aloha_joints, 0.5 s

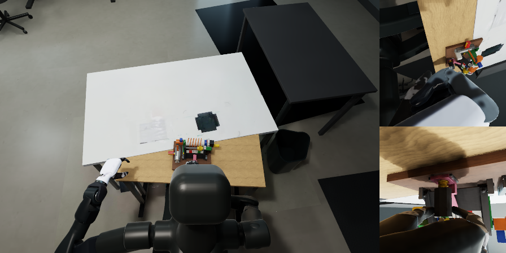R joints -29 -13 67 -20 -133 -7 55, 405 -8 67, 79 -36 -50, 43 90 1, 25, tips -22 105 164, -24 151 180, -27 98 112, -47 103 114, -64 103 107. L joints 11 66 20 -38 5 21 -27, 329 338 193, 16 -72 -67, 96 -6 28, 44, tips 48 103 159, 50 170 163, 42 111 103, 62 113 95, 77 117 89. Camera -90 27 1272, 52 -1 -85, -1 -100 0
[0.186, 1.152, 0.356, -0.667, 0.081, 0.365, -0.469, 0.60, 0.048, 0.103, 0.159, 0.050, 0.170, 0.163, 0.042, 0.111, 0.103, 0.062, 0.113, 0.095, 0.077, 0.117, 0.089, -0.509, -0.222, 1.168, -0.348, -2.324, -0.122, 0.961, 0.35, -0.022, 0.105, 0.164, -0.024, 0.151, 0.180, -0.027, 0.098, 0.112, -0.047, 0.103, 0.114, -0.064, 0.103, 0.107]

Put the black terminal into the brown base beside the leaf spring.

[0.186, 1.152, 0.356, -0.667, 0.081, 0.365, -0.469, 0.68, 0.048, 0.104, 0.159, 0.050, 0.170, 0.163, 0.042, 0.111, 0.103, 0.062, 0.113, 0.095, 0.077, 0.117, 0.089, -0.498, -0.222, 1.173, -0.319, -2.343, -0.096, 0.936, 0.00, -0.022, 0.105, 0.164, -0.024, 0.151, 0.180, -0.027, 0.098, 0.112, -0.047, 0.103, 0.114, -0.064, 0.103, 0.107]
